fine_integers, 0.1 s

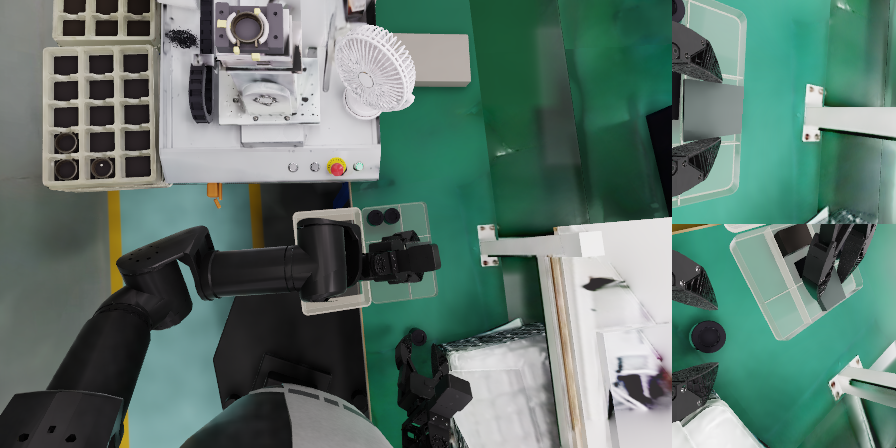R 179 -217 53, 61 -5 -79, -9 -100 0, 54. L 365 -157 44, 31 -62 -72, -90 -44 0, 56. Camera 279 79 884, 11 -4 -99, 31 -95 7
17898,-21724,5330,29454,-1265,10058,5414,36463,-15745,4386,22069,-13670,8854,5610

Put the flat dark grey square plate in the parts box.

17907,-21706,5335,29458,-1258,10039,5424,36538,-15672,4099,22485,-13912,8263,4242
